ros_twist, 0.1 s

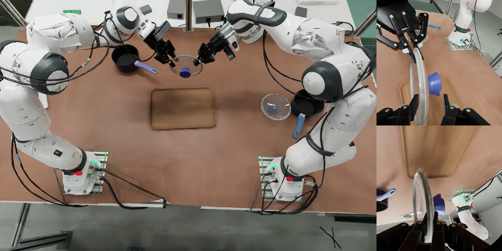R 462 -53 297, -37 71 -59, -93 -27 25, 12. L 459 54 298, -40 -68 -62, -92 32 23, 45. Camera -224 -22 1153, 38 0 -93, 2 -100 1

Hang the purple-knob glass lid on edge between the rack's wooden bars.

right_twist: {linear: {x: 0.000, y: 0.000, z: 0.000}, angular: {x: 0.00, y: 0.00, z: 0.00}}
right_gripper: {position: 0.000}
left_twist: {linear: {x: 0.003, y: 0.004, z: 0.006}, angular: {x: 0.00, y: 0.00, z: 0.00}}
left_gripper: {position: 0.045}
